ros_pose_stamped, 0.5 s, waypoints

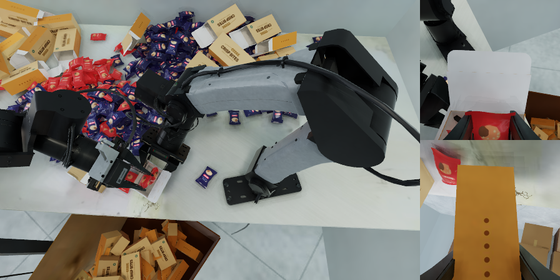R 60 -134 93, -45 58 -69, -54 -79 -31, 40. L 26 -127 150, -40 -73 -56, -83 54 -11, 29. Camera -122 -235 599, 43 -8 -90, -18 -98 0
right_pose: {position: {x: 0.0596, y: -0.1345, z: 0.0928}, orientation: {x: -0.893, y: 0.214, z: 0.310, w: 0.248}}
right_gripper: {position: 0.0404}
left_pose: {position: {x: 0.0258, y: -0.1269, z: 0.1497}, orientation: {x: 0.399, y: -0.787, z: 0.266, w: 0.389}}
left_gripper: {position: 0.0291}

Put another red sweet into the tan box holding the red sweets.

right_pose: {position: {x: 0.0597, y: -0.1347, z: 0.0927}, orientation: {x: -0.893, y: 0.214, z: 0.309, w: 0.248}}
right_gripper: {position: 0.0384}
left_pose: {position: {x: 0.0262, y: -0.1281, z: 0.1514}, orientation: {x: 0.399, y: -0.784, z: 0.272, w: 0.389}}
left_gripper: {position: 0.0441}
